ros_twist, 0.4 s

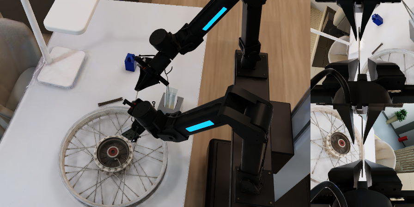R 397 -9 302, 54 70 -47, 65 0 76, 2. L 398 51 292, 54 -68 -50, -66 1 -75, 17. Camera 246 607 1218, 8 -52 -85, -99 -15 0

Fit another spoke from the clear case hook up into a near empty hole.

right_twist: {linear: {x: -0.002, y: 0.000, z: -0.002}, angular: {x: -0.01, y: 0.01, z: 0.00}}
right_gripper: {position: 0.000}
left_twist: {linear: {x: 0.000, y: 0.001, z: 0.002}, angular: {x: 0.00, y: -0.01, z: 0.00}}
left_gripper: {position: 0.000}
